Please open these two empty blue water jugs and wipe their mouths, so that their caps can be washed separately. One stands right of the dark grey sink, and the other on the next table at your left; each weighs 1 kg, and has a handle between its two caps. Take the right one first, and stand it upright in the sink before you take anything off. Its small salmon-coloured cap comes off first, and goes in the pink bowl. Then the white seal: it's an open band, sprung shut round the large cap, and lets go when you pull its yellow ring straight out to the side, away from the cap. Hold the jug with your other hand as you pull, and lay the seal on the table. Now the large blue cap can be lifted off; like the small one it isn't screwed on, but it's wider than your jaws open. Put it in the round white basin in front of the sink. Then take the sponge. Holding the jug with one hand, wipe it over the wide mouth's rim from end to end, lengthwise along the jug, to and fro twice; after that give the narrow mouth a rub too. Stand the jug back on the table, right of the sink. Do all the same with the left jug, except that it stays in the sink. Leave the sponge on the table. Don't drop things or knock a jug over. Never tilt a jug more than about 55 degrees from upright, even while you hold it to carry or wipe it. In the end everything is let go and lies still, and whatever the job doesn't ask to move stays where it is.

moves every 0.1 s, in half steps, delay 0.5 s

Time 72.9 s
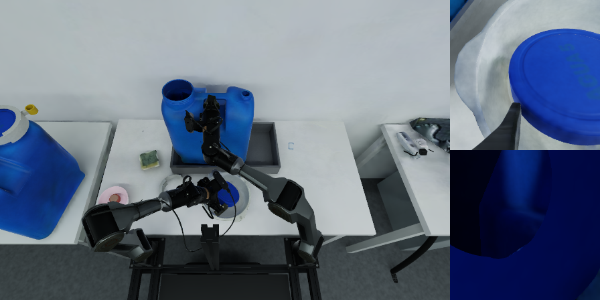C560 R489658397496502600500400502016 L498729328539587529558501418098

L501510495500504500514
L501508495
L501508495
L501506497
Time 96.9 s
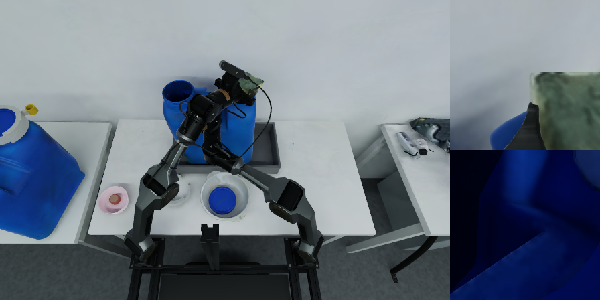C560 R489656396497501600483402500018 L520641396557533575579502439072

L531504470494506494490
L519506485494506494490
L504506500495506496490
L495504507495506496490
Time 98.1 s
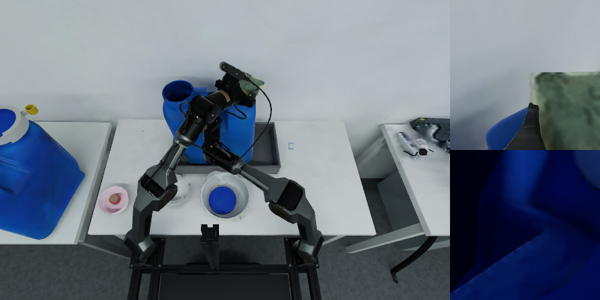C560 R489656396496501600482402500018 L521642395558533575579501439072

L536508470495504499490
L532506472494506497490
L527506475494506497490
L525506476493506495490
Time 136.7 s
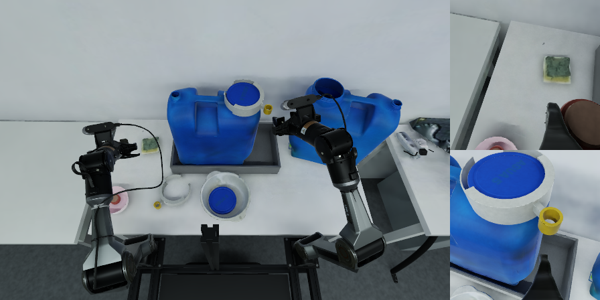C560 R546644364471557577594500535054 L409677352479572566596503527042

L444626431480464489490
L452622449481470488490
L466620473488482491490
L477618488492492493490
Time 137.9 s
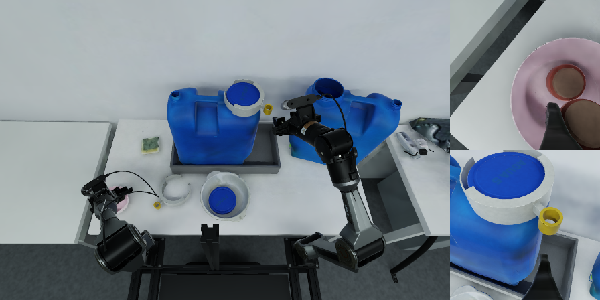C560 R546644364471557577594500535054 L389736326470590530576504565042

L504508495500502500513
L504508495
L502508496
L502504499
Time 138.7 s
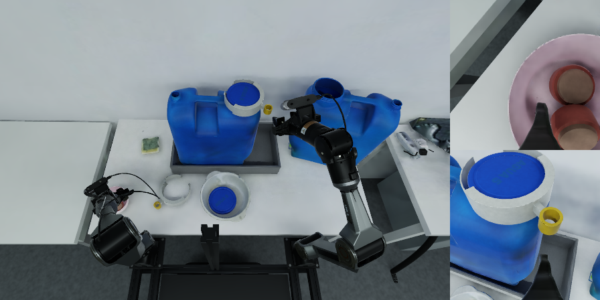C560 R546644364471557577594500535054 L388740326469590531576504564060

L500488500497498499500
L501474497
L501442497495498496500
L500410500493500495500
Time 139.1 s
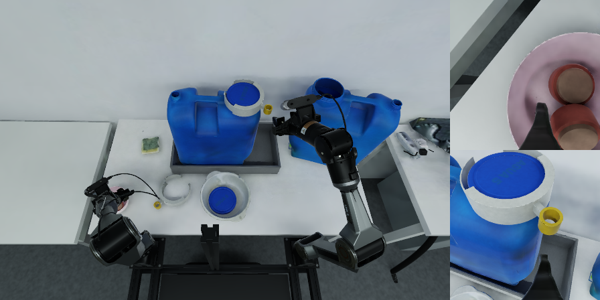C560 R546644364471557577594500535054 L388741326469590531577504564060

L516392507507500496495
L533390509520500498495
L553408516541500504500
L566426522555502507500
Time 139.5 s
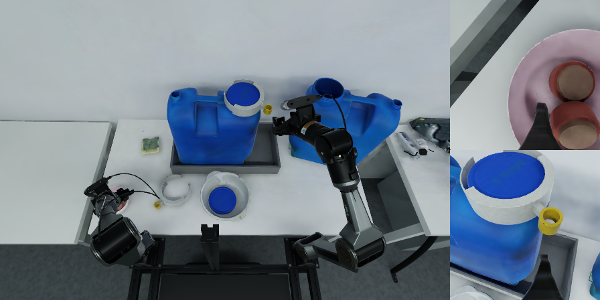C560 R546644364471557577594500535054 L389740325470591530576504565060

L573438527565504509500
L573444530569508511500
L574440531570510508500
L575436533570514506500
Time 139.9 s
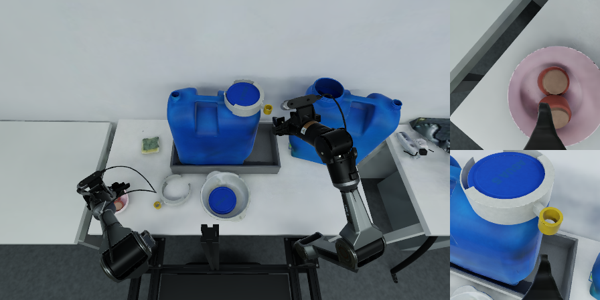C560 R546644364471557577594500535054 L391724327471589535575499566055

L580432535571520498500
L584428533569522492500
L591424533563528482500
L596420534558532473500
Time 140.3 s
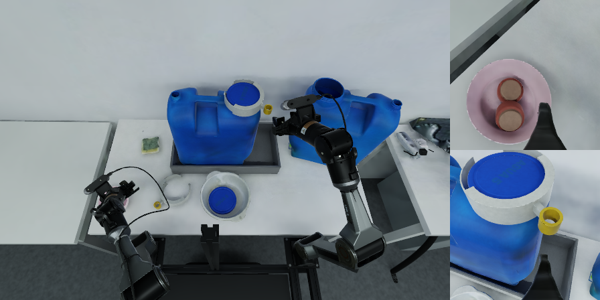C560 R546644364471557577594500535054 L402716330468571563577481561055

L602416536551536464500
L605414534547536457500
L609402541539534447500
L611394549533532442500
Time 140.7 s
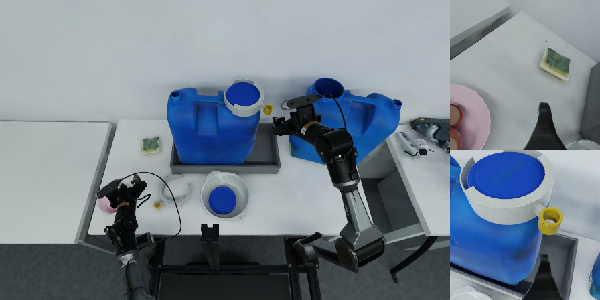C560 R546644364471557577594500535054 L416706336477542588582460540055

L613380559526524437500
L613370564525518435500
L609382564517508442500
L602400561508500442500
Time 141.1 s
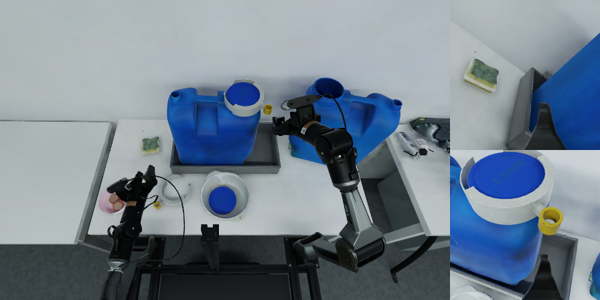C560 R546644364471557577594500535054 L433694342503518598578438509055

L604424555501490451500
L606442552496484454500
L597442552496472456500
L586436557495464455500
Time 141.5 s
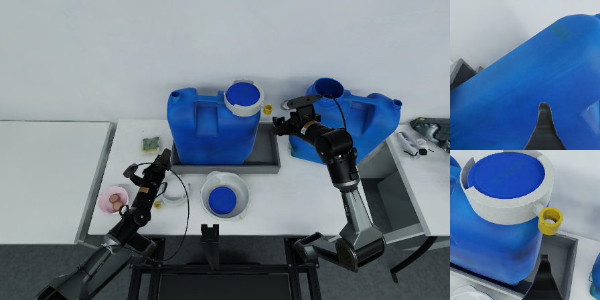C560 R546644364471557577594500535054 L452677352520502598553416491055

L571438551496462456500
L558440545495462459500
L542456529496472470500
L531468517499482478500
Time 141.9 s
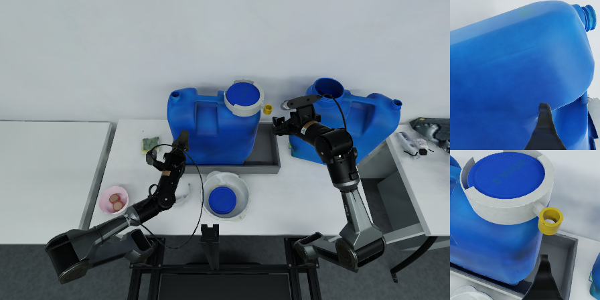C560 R546644364471557577594500535054 L469667362515498599529404494055

L517480506500492488500
L513484502501498495500
L511486498
L510486497
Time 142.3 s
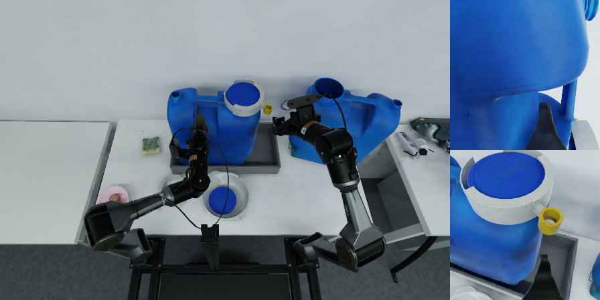C560 R546644364471557577594500535054 L481659372492501600507400501055

L510486497
L511484496
L510486497
L506492499
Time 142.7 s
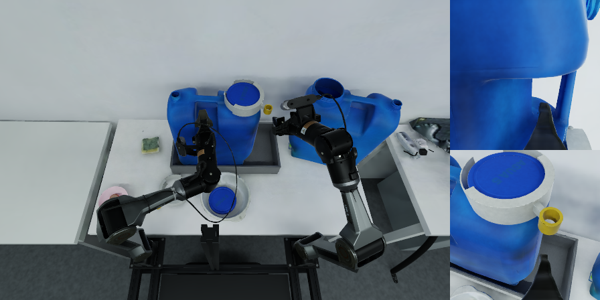C560 R546644364471557577594500535054 L483658373485503599500400503055

L503496501
hold
hold
R494502506500504500500 L503498512
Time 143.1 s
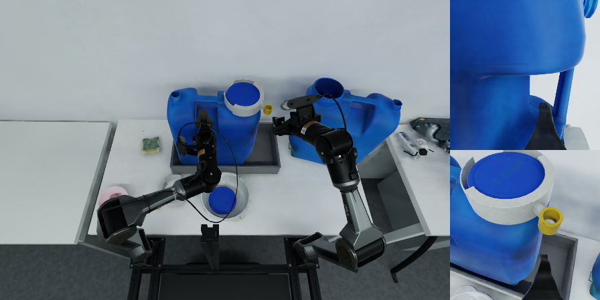C560 R546644364471557577594500535054 L483657373486503599499400503055

R488504511500508500500 L503498521
R473510529501516502500 L505498548
R464518549501522502500 L503498570503502501500
R464530565501518502500 L505500576
R468536572501512502500 L505500573
R474532563 L503500561
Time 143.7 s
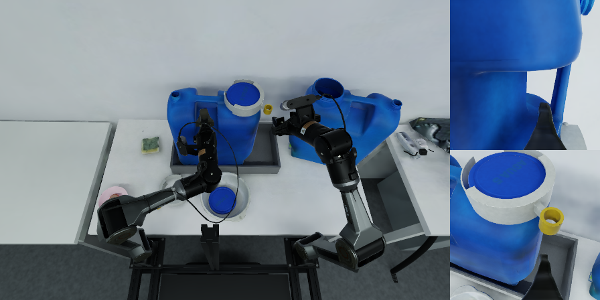C560 R545644364472557577594499535054 L484656373486502599499400502055

R480530553 L500498551
R487526542 L500498539
R494522534 L499498535
R498516524 L500500523
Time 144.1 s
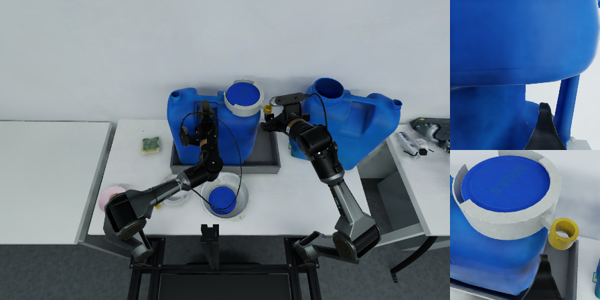C560 R540647370479557579597500526054 L485656383486501599500400501055

R502510515 L498500513
R503508512 L497500506
R503506510 L496498505
R503506510 L498500504502502499460
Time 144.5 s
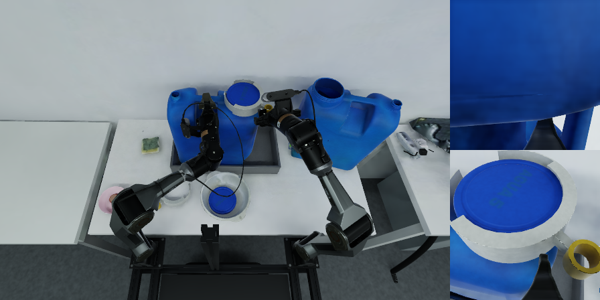C560 R536651377479557580597500526054 L485656391486501599499400501055

R503508510 L498500504502502499460
R502506508 L498500504502502499468
R501504506 L498490501503500498488
L496486498503500498494
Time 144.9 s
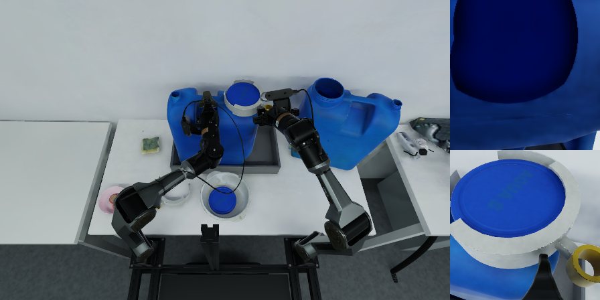C560 R536652379479557580597500526054 L485656393486501599499400501055

L496486498503500498494
L497486499503500498494
R499500498500500500460 L499488498
R499500498500500500460 L499488498
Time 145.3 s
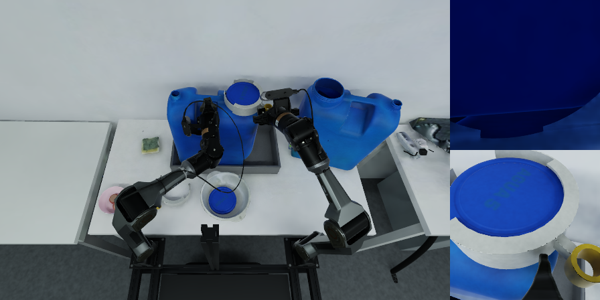C560 R536653380479557580597500525054 L485658394487502599500400502016

R500500500500500500470 L499490498
R500500500500500500481 L499490498
R500500500500500500482 L498492497
R500500500500500500482 L498492497
